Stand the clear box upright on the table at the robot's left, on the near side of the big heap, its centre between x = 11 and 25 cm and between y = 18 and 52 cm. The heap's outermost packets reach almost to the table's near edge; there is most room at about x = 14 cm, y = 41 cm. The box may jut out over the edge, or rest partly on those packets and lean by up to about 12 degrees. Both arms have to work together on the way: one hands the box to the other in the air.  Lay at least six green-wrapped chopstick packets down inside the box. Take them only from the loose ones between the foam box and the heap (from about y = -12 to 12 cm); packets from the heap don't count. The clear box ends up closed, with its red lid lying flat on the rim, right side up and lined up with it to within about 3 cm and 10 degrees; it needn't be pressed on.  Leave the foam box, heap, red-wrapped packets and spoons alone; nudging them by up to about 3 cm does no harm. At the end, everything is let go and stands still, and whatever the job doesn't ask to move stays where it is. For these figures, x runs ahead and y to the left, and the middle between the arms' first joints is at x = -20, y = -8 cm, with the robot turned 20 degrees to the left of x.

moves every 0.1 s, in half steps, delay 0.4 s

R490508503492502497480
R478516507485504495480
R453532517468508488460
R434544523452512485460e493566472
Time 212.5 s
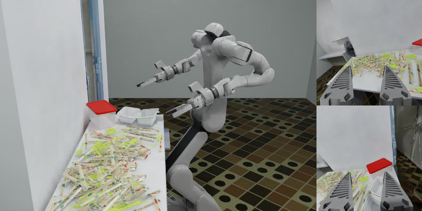C521 R468653752410531468477528593119e602611842 L515658630413535465475531592119e662625704

R421544531446514485470e489576466
R417546534442514483493
R419544536442514485500
R421542537441514487500
R426542535439512486500
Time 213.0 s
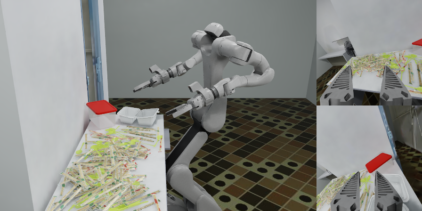C521 R459662756412532465486554583054e600619839 L515658630413535465475531592119e662625704

R428542533439508486500
R435540532443506488500
R440536529447506489500
R456524520460504492500
R472512513474502495500
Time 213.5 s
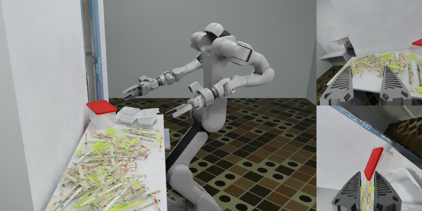C521 R440675766412524458505590543050e593634832 L515658630413535465475531592119e662625704

R489506502488500498500
R496502499
hold
hold
hold
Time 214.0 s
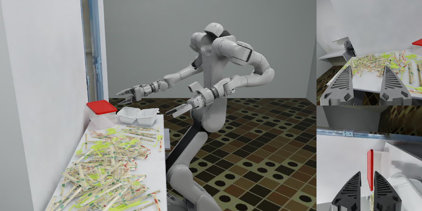C521 R429683773412516455513599509050e584643827 L515658630413535465475531592119e662625704

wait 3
R492508493499498502494
R483516489497496503494
R466526483497494508484 Le523498461
R454534479496494511487 Le527496448
R454520481497496509494 L501504504
R459504485
R469498485 Le519494458
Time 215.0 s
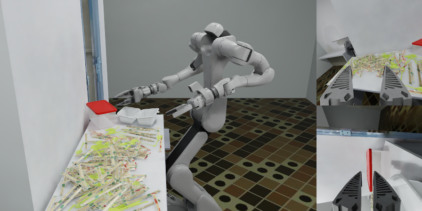C521 R427686771413514452512599506040e580646826 L515658630413535464475531592119e662625704

R475500487 Le522494451
R486502493
R495500496
R499502497502498501470
R501502498502498501470 Le514496469
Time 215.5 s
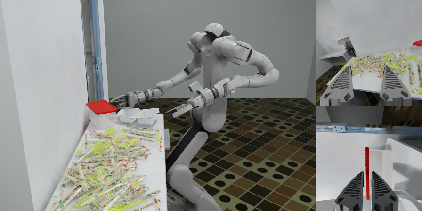C521 R418690766414508450507600504030e570651821 L515658630413535465475531592119e666625697

R501502498502500501489 Le512496468
R501502498500500500490
R500492500500500500490
R500480500
R500456500
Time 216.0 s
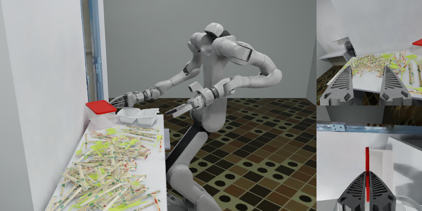C521 R417690766414508450507600504011e568652820 L515658630413535465475531592119e668624693

R501442503
R515452493500498500490
R530468483500496500490 Le505498485
R555484465498490499490 L493500502494504498485e502506471
R573490450498488499490 L483502506487510495485
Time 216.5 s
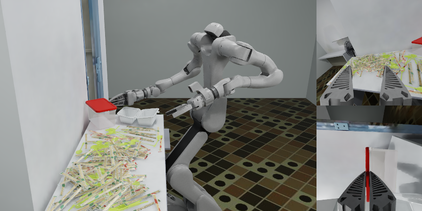C521 R417685765414508449507600504011e570651822 L515658630413535465475531592119e668624690

R592492429498482499490 L462502510472520490460
R602492420497480501490 L448506515461528486460
R602494407498478499490 L436504524455534488460
R596492401498476499490 L432504529453536489480
R580488391498472499490 L434506536450538492491e460528398
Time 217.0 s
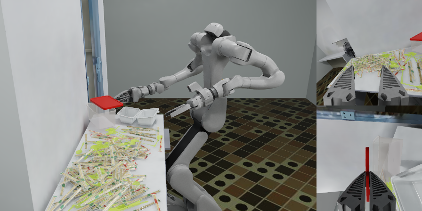C521 R429678755418508443507600504011e577647825 L513659631413535466481538590093e668626684

R566486383497470501490 L434506540448538496500e461518409
R535480381499470502490 L437506550448538502500
R511478383501472503490 L442506555447536504500
R477474387502472505490 L447508564447534511500
R457474391503474503490 L450508567446532514500
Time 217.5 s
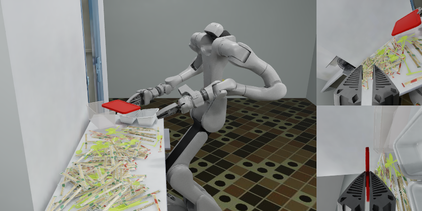C521 R452677730433507426507600504011e581645826 L498661636408533478510573568039e661635658

R442472413502478505490 L459512570449526518500
R442472430501482504490 L464508570452520521500
R452478457501490503490 L475508551465514515500
R467480473499494502490 L483502530479508511500
R486490486 L492498516489504507500
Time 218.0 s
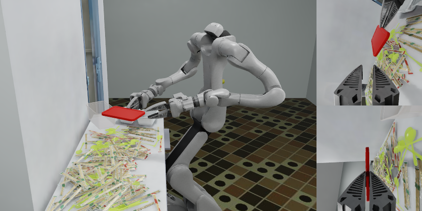C521 R452675700453509412505600507011e563652821 L485663651402519492517596522039e652636642

R493494495 L495500507
R499496497 L499498504
L499498504
L499498504
L499500504
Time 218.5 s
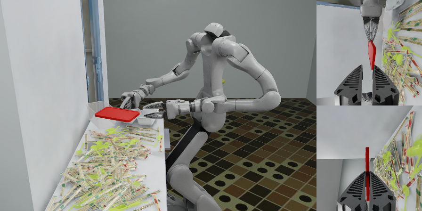C521 R444672692460509409503600508011e548654814 L481664661400508497508600499039e646640639

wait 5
L490508503
L482518504501500504500
L463530502499498508500
L450540503497498508500
L449526499498498506495
L453510496501498504495
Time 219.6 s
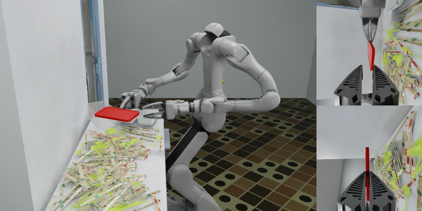C521 R444671692460509409504600508011e548654814 L480665662400507498507600499039e644641640

L461500496501498503494
L465498496
L480498497
L492498497
L498500499500500500470
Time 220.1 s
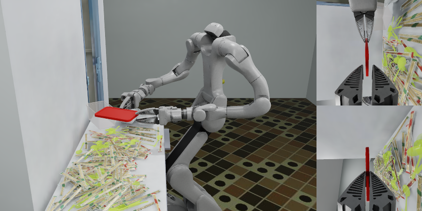C521 R444671692460509409504600508011e548654814 L469672663400503497503600498033e635649642

L498502499500500500470
L498502499500500500489
L498502499500500500489
R500500500500500500525 L498500499500500500489
R502500501500500500525
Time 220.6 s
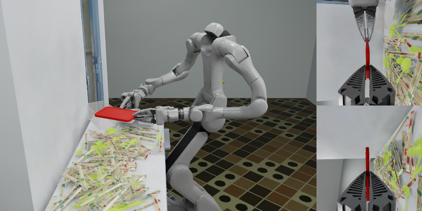C521 R444671692460509409504600508011e548654814 L466672662400502497502600498012e631651643

R506498513500500500520 L506502489
R509498527 L511502481500498500490
R505502551507500505500 L528506457500494500490
R501508566512498507500 L542506439500492500490
R472518583527496514510 L559514415501490498490
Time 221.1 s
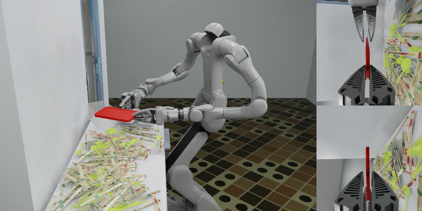C521 R444671692460509409504600508033e548654815 L466672662400502497502600498012e632651642

R448524592539492523510 L570518402501488498490
R426526605547492528506 L576526398499488497490
R416520608550494531500 L576532396500488500490
R413518611552494532500 L577540394500486500490
R412516613553494530500 L577544394501486498490
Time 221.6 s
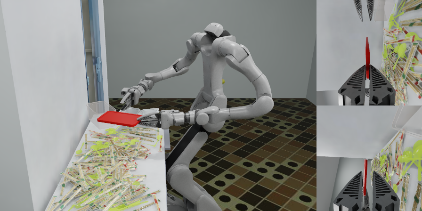C521 R442672706461517409496598520041e547647823 L475672646401501490502600498012e639645640

R410508614552496532500 L577546394501488498490
R410504612552496532500 L575548393500488500490
R412502613552498532500 L572554394500486500490e512490502
R412502613552498532500e470474500 L571554392500486500490e506496502
R414502613555498531500e475486493 L571556392502486501490
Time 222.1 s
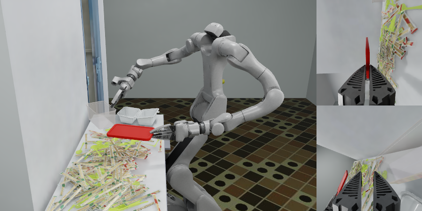C521 R423678731459545421470576558044e533633832 L493679617403500478501600497012e649635638

R415496610554500528500 L569556391501486503490
R425494596546500525500 L564554395501488503490
R433490584540500523500 L559552396499488504490
R451486559528500517500e490510488 L547544411499490504490
R465484536517500512500e493520485 L537538426501492503490
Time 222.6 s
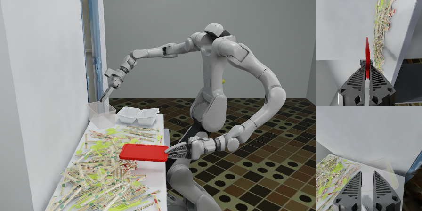C521 R403681759446565447454530583044e525624833 L511693590406500466501600498012e651633636

R488498510507500505500 L525520449501494503490
R497500503 L514510467
R495496502 L505502485
R497498503e499508496 L500498494e498506506
R497498503 L499496497e502506507
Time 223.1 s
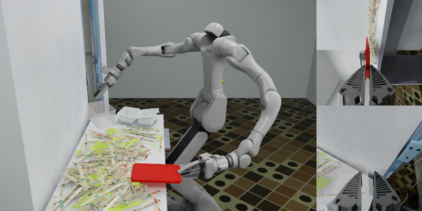C521 R392680774436569465451500587044e522623832 L525705569409498458499600498012e644637633

hold
hold
hold
hold
hold
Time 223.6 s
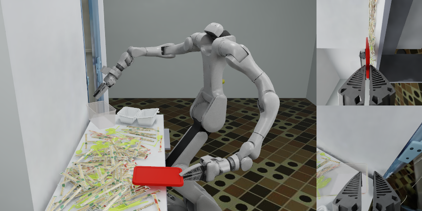C521 R391680774436569465451499587044e522624831 L526706566410498457498600498012e642638633

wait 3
R495510496 L500512500
R491520490500498500500 L500524500
R485536484500494500500 L497530503500500500505
R475540480499494502500 L497532501
R475540482497498501487 L497526501499498502522
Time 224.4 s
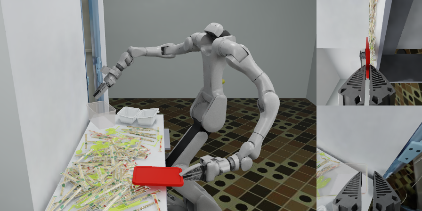C521 R391680774436569465451499587044e521625831 L526707566410498457498600498012e641638633

R478538484497500503487 L498518499499498502521
R483532488497500501488 L497516501500500500540
R489530490 L497516501500500500529
R489512494 L504514506500500500531e490514511
R495502496 L512512509500500500519e497512514
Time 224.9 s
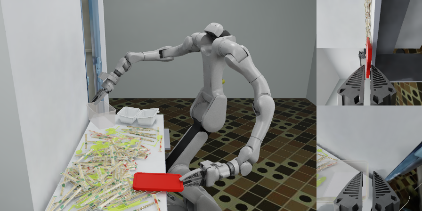C521 R388691771438569464448498586033e519629826 L526714566410498457498600498025e636642632

R498498499499500502475 L534506519502500501509
R498500499499500502475 L549496524
R498502499500500500494 L545476523
L531456515
R500492500 L515428512e576460532
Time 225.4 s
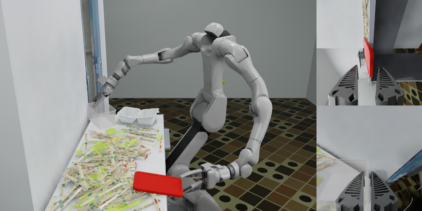C521 R386696770438569463448499586015e518631823 L528717567410498457499600497074e635644634

R502484501 L502406511503502497500e582448532
R502456501496500499496 L482418532513506494491
R499434502 L465436543522508493491
R500418500494500498497 L436450560533514486478
R501410496493500495497e480474501 L413458575540518483483
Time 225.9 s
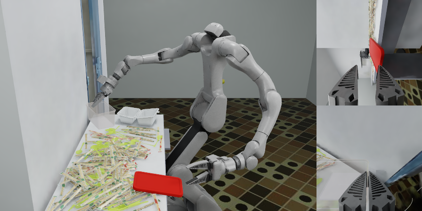C521 R386695769437569463448499586004e518631823 L533704569410497457498600498074e648637638

R509422488494498498497e487482502 L401456590543520482492
R519442477494496498497 L402458588543520482500
R543468463496494499497 L403456586541518481500
R558478453497492501497 L403454586539518480500
R586496433498488499497 L402448588539516480500
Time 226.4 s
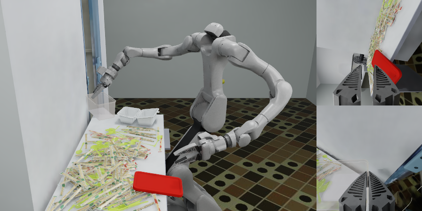C521 R386678770439569460449504586003e516626826 L518689581407518468510596525045e659625638

R601500422499486497497 L405448587539514480500
R605504411499486497497e535528504 L407446587537514480500
R600504407497486497497e529530498 L408446590535514479500
R593502396496486499497 L411442591535512479500
R585498395498486499497 L413438587533510480500e376498438
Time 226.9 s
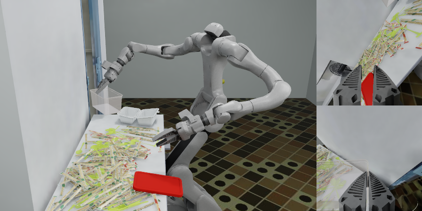C521 R399668758441566454443506582003e520625829 L494680603410543495533576556045e651621627

R577496388498484499497 L415436586531506479500e369498446
R566494383500484500497e477506481 L415430586531504479500
R551490378499486502497e460502469 L420426586530504481500
R534480378499488504497 L421422584530502483500
R520480375499488504497 L430428581529500485500
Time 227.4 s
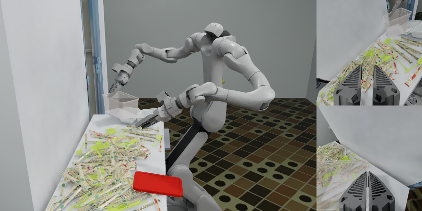C521 R422668734447566447434507575003e524632827 L474671629422559523554543573045e625621611

R514484375501488503497 L438434576526500488500
R503484393499490502497e444500431 L459454555518500492500
R499484408497492501497e453490447 L474470537510500495500
R488482445 L491488520506500496500
R495486462499498502497 L499496508
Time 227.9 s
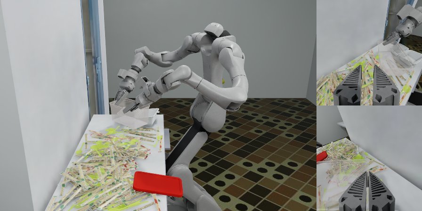C521 R435671704454568443426506567003e515636816 L457659653435563542561510579045e593621605

R499494478 L501502503
R502496490e491488501 L503504503
Re493488508 L503506503
R496492501 L503504503
R499494497 L501504503
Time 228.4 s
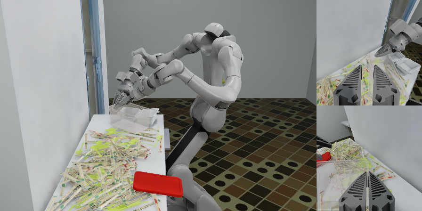C521 R435670688456568441423505563003e507637804 L452654659437562546561503579045e582621606

R501496496
R501496496
hold
hold
hold
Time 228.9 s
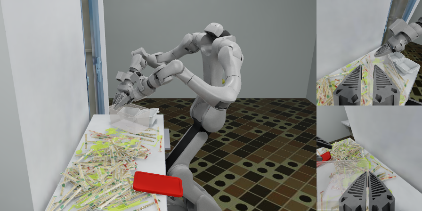C521 R435670688457569442423505563003e506635804 L453654659437562547561502579045e582621606

hold
L496512505
L495522509
L487542512501500503500
Re495486513 L481556517
Re495484515 L483560517501498503487
R492494504 L484554513501498503487
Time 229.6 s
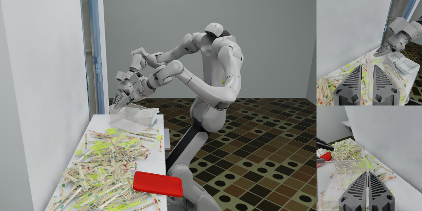C521 R435670688457568441422505563003e506635804 L452656660438563547561502579045e582622606

L487546512502500501488
L489534507500500500495
L491516501
L496506499
L497502497499500502476
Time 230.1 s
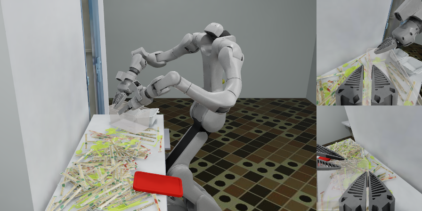C521 R435670687457568441422505563003e505633806 L449669664437561547561502579029e582628609

Re497488509 L499502497499500502476
Re497488509 L500500500500500500494
hold
R501498498498500499540
R501498498498500499540
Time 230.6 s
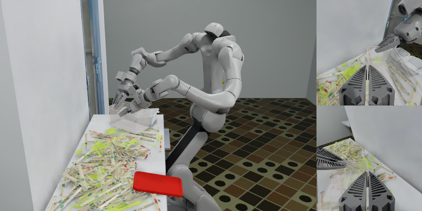C521 R435670688457569441422505563003e505633806 L447673665436561547561502580005e582629610

R503490503500500500530 L500500500
R505480508503500499508
R506452519 L505502491499498502498
R508430526499502502500 L511502483499496502498
R510436544500506506500 L528506459501490503498
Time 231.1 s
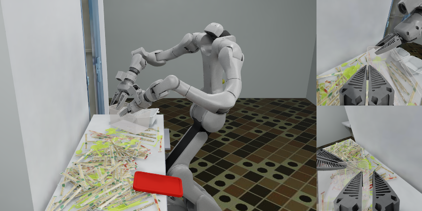C521 R435669687457568441422506563040e504631807 L448673665436561547561502579003e582629610

R514452560499508508500 L540508442501486503498
R519478588497516509500e562460605 L560520422501482503498
R525502611496524511500 L571522409503478503498
R537524626498526512500 L582534402503476499498
R545542633498526510500e663524583 L586540404503476497498
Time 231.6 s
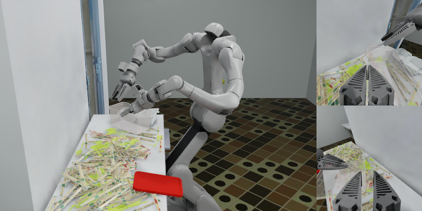C521 R438655693454567441424505564044e505626813 L450671658432559544556503583003e589630610

R552544643498528512500e698608540 L585540401504474495498
R562548669493534512500e750642521 L584540403506474496498
R554552690494540511500e770618513 L584540403505472493498
R548556696497542508500e773578506 L582542402505472491498
R542554654499532502500e711534500 L580542403506472489498
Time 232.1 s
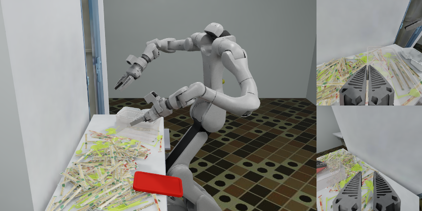C521 R440647714437555445435500576044e527617836 L467673631423557529537504593003e615632613

R539548580499516496500e627504497 L577544405504474489498
R519520524499506497500 L565538420504478489498
R507506505 L554534433503480491498
L536524454503486492498
L525518471502492494498
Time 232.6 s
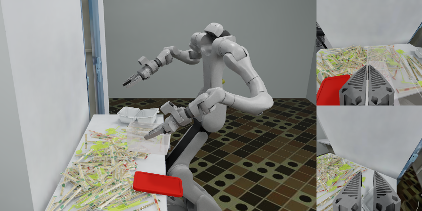C521 R448652744421546459453498588044e568636837 L487680605421560511513499599003e632633620

L512508483
L506504494
L503504497
L503502497
hold
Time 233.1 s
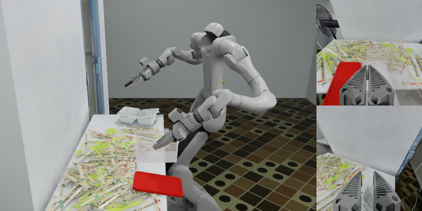C521 R450653746421546460455499589044e573635837 L496685592423564503501497600003e637632623

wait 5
L500510500499498502498
L501520498
L498530499499498504498
L498534499
L497536501
L498532499
L498526499
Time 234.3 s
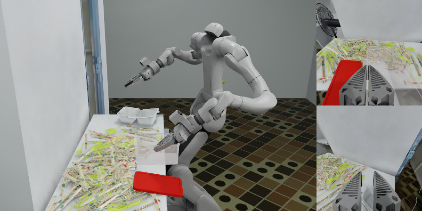C521 R450653746421546460455499589044e573635837 L497688591423564502500497600003e637633624

L498524499
L497514501499500502533
L497506501499500502533
L498502499499500502522
hold
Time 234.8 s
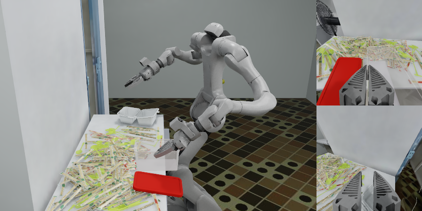C521 R450653746421546460455499589044e573635837 L497696591423564501499497600003e638635626

hold
hold
hold
L502486501
L504472501
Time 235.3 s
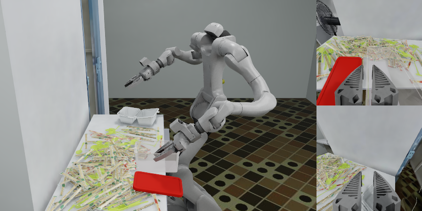C521 R450653746421546460455499589044e573635837 L497698591422563501499498600034e638635626

L510438502
L516412504
L512412515501502498506
L507426528501502496506
L491446554503504492540
L479464575504504489540
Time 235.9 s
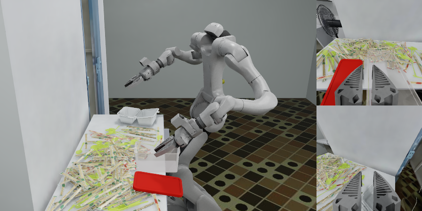C521 R450653746421546460455499589044e573635837 L498689590422562500499498600034e639634626

L468476605505506485540
L460482622504508484540
L462490622498510482529
L463500631497512480512e414422422
L463508648496514477500e392404416
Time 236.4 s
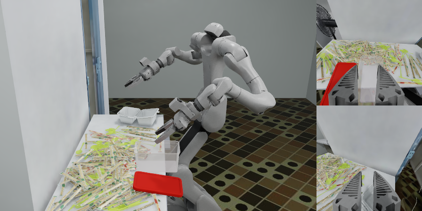C521 R450653746421546460455499589044e573635837 L497676604427568504501494600080e635632621

L460508656492516476500e369376414
L462514650490516475500e346374425
L461512624485512477500e329412450
L455510618483512481500e314464479
L448508630482516485500e297456496
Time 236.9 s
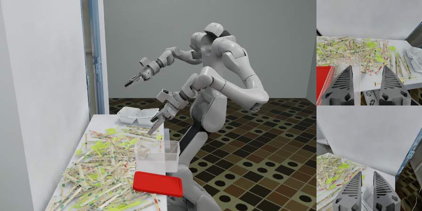C521 R450653746421546460455499589044e573635837 L489677636437576514510491599114e618622609

L442508643483520488500e280414509
L442514649481522487500e264376535
L445518640479520488500e267364560
L445520627476520489500e276366589
L448510590477516494500e326386588
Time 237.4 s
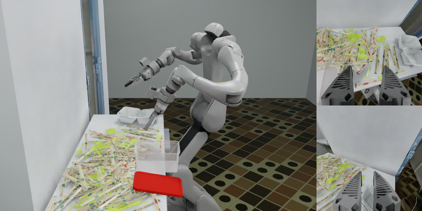C521 R450653746421546460455499589044e573635837 L485687667454587516521494598114e584609602

L450496556481512499500e381412576
L457474525492506505500
L486486510
L499496504
hold
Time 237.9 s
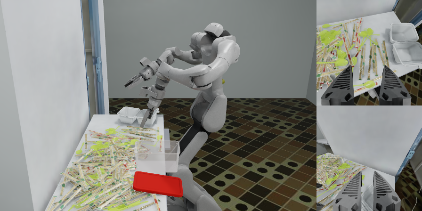C521 R450653746421546460455499589044e573635837 L479695693466594511533501594114e547593612

hold
hold
hold
hold
L499514496500500500460
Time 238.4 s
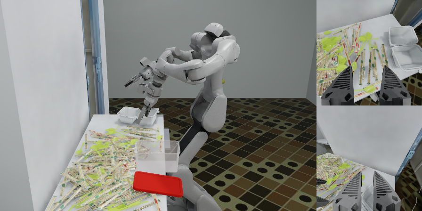C521 R450653746421546460455499589044e573635837 L475692696465593510535503594114e541588617

L498528493500502500460
L501562485500504500470
L504590478501506498495e503520499
L510594478e501520503
L492572480499502502500
L498556489
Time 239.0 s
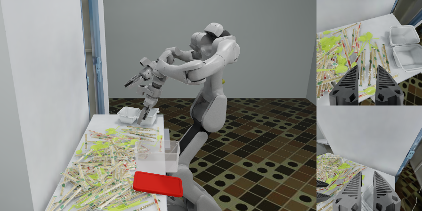C521 R450653746421546460455499589044e573635837 L474696695464593510536504593069e541589617

L507544498
L503526503
L503518503
L501510503502502501483
L502504501500502500482
